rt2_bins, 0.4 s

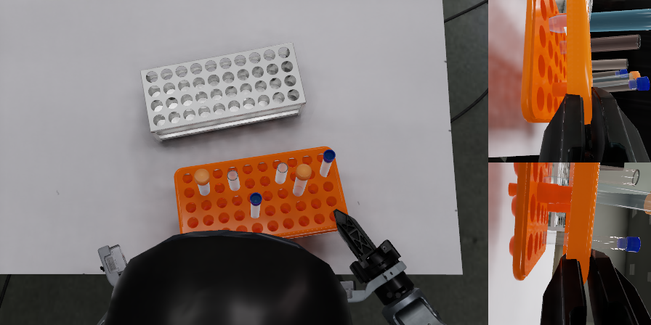R 157 -131 100, 80 57 -18, 14 11 98, 4. L 114 80 101, 81 -55 -17, 14 -10 98, 5. Camera 110 5 798, 17 1 -99, 4 -100 0

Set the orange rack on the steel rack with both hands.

0 154 136 156 141 110 130 255 153 135 156 114 109 131 255
